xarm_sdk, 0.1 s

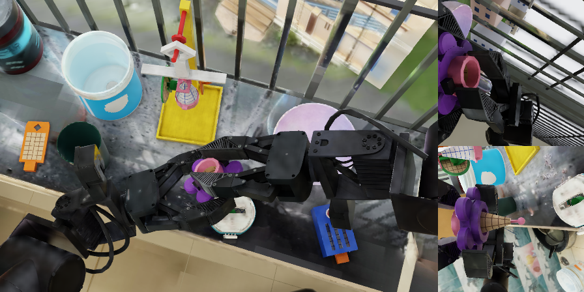R 354 17 195, 31 84 -45, -83 47 31, 39. L 335 -21 165, 3 -99 15, -87 4 49, 86. Camera 174 34 891, 28 -6 -96, -21 -98 0
right.set_servo_cartesian([353.6, 16.7, 194.7, 145.0, 57.0, -149.9])
right.set_gripper_position(325)
left.set_servo_cartesian([335.0, -21.1, 164.8, 73.3, -59.4, 16.3])
left.set_gripper_position(706)

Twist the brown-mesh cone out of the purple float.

right.set_servo_cartesian([354.9, 15.0, 194.1, 136.6, 56.8, -150.0])
right.set_gripper_position(0)
left.set_servo_cartesian([335.5, -21.1, 165.0, 73.2, -59.4, 16.4])
left.set_gripper_position(365)
